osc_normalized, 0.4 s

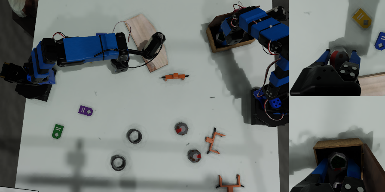R 202 -204 28, -1 0 -100, 96 28 -1, 35. L 80 104 37, -6 16 -98, 93 38 1, 45. Camera -118 1 722, 16 2 -99, 12 -99 0

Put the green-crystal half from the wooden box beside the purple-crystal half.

[-0.014, -0.001, -0.009, -0.005, 0.010, 0.000, 1.00, -0.019, -0.003, -0.009, -0.030, -0.010, -0.014, 0.16]
